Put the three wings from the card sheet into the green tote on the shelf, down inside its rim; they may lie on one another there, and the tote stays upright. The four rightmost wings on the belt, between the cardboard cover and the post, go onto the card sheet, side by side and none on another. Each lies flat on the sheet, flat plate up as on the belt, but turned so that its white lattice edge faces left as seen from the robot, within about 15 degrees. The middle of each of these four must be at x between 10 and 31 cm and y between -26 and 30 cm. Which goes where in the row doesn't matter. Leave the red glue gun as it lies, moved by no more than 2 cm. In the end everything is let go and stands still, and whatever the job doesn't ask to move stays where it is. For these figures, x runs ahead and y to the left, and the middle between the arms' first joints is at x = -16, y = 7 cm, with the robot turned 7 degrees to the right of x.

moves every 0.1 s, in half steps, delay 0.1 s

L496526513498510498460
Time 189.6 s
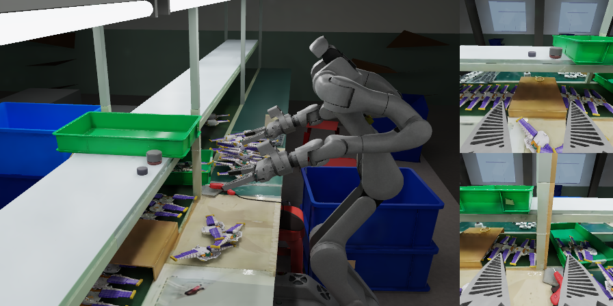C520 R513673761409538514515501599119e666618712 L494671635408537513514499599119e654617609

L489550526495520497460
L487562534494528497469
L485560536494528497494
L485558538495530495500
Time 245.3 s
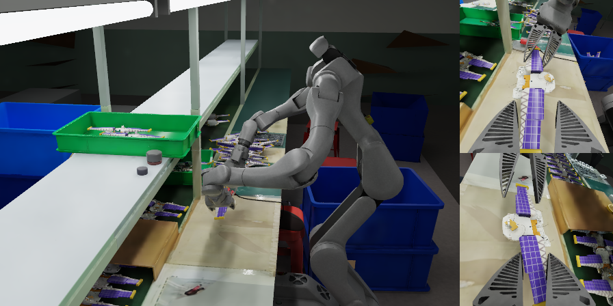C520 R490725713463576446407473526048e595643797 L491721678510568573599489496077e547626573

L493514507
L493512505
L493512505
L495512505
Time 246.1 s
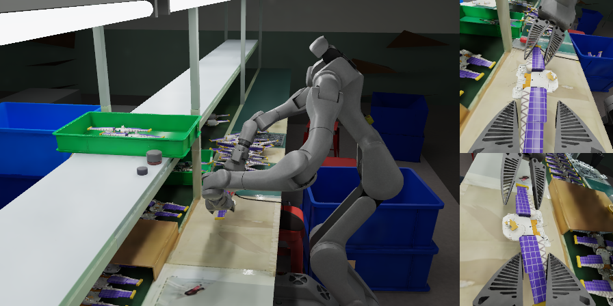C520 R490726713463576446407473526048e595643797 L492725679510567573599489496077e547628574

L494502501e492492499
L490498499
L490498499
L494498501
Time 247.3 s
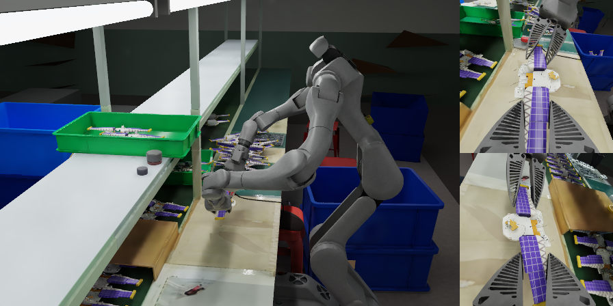C520 R490726713463576446407473525048e595643797 L491725679509568573599490496048e546627574

L500500500500500500460
L500500500500500500460
hold
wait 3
R500500500500500500523
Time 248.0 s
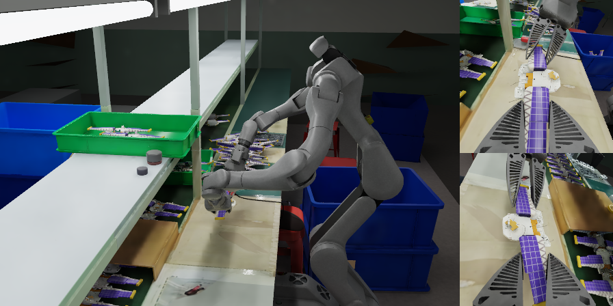C520 R490726713463576446407473525048e595643797 L491725679509568573599490496048e546627574

R500500500500500500523
R500500500500500500521
hold
hold
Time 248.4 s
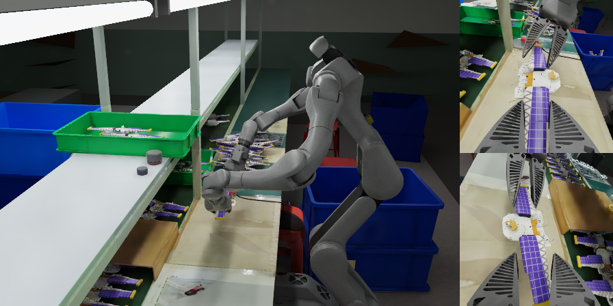C520 R490726713463576446407473525069e596642797 L491725679509568573599490496048e547627574

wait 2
R512472502 L501514510500488502490
R525444507 L503526520501478504490
R532444510 L517534518500476500490
R516462516498512500500 L519538520500472502490
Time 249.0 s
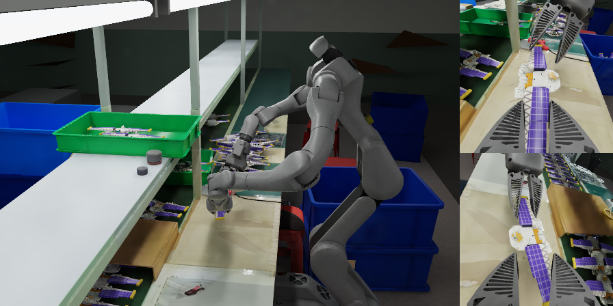C520 R492716713462575446407472525069e597639800 L490728683499567574599493508048e551629573

R495470521496522501500 L515542524499466504490
R485494520494530497500e526518486 L524544527498464502490
R471510520492532497500e524536470 L524540531500464502490
R466524515488534498500 L526534529501464504490
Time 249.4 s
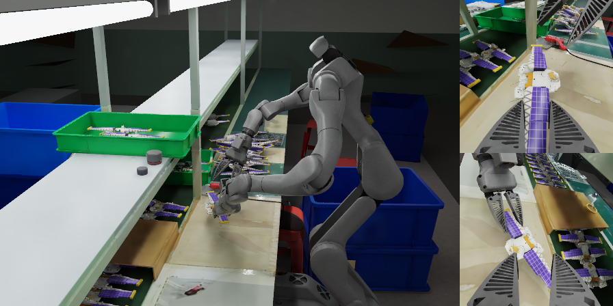C520 R487712718452572451414472543069e601639799 L490735688477567570595498533048e560634573

R458528518490536499500 L526532527501462504490
R456532518490538499500 L528528526500462502490
R454534519488536500500 L528526524500462502490
R452536519488536498500 L525522523498464502490e578558542
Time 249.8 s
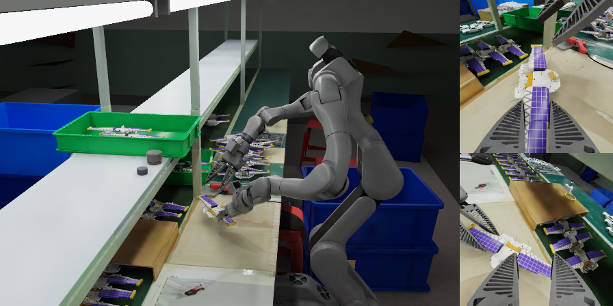C520 R476717722439568460428475565069e603648790 L492740692456566561582502557048e572643577

R452536519488536498500 L527520522498464502490e580558551
R452534517488536500500 L525516521498462502490
R450534517490536499500 L527514520498462502490
R452536517490536497500 L525510519496462501490
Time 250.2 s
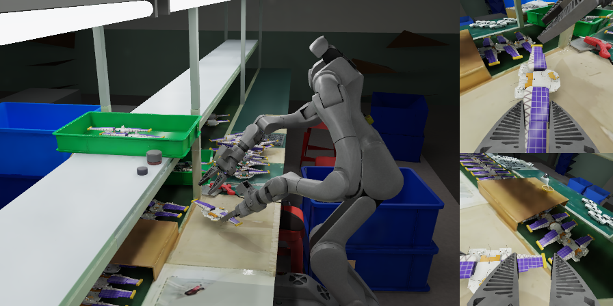C520 R466723727430566472447479582069e603657778 L495743696440565546564505576048e586653588

R450534515488536500500 L527510516496462501490
R450532515488536500500 L525506517496462501490
R449530513490536499500 L525504517496462499490
R448526515490536499500 L523500517496462499490
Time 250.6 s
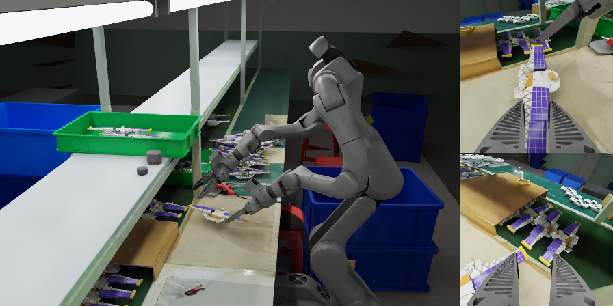C520 R456730731425565486469485594069e599664763 L499744698430566526542508590048e597661604

R450528515490536497500 L524500515494462499490
R448528517490536497500e458514405 L522498513496466499490
R449526513490536499500e455506405 L518494514495472497490
R451526511490536497500 L513494508496478499490e539494575
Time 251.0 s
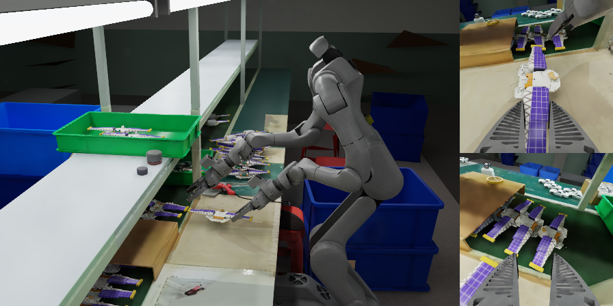C520 R446736736424565501494491599069e592667747 L503744700427568507520512597048e604663621

R453522513490536497500 L511496507498484498490e541490565
R468510504494522499500 L513504506500492498490
R474508502494518499500 L507502505
R471512512496522499500
